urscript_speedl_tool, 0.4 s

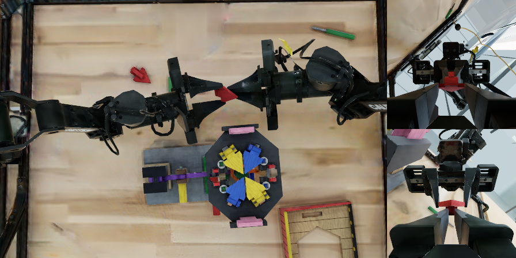R 57 739 117, -98 17 -6, -16 -65 74, 7. L 27 740 110, 97 1 23, -16 -66 73, 37. Camera 870, -3 100 5, 100 3 0

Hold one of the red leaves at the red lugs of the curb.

speedl(in_tool([0.000, 0.000, 0.000, 0.00, 0.00, 0.00]), a=5) # right
rq_move(190) # right
speedl(in_tool([-0.001, -0.001, 0.001, 0.00, 0.00, 0.00]), a=5) # left
rq_move(255) # left
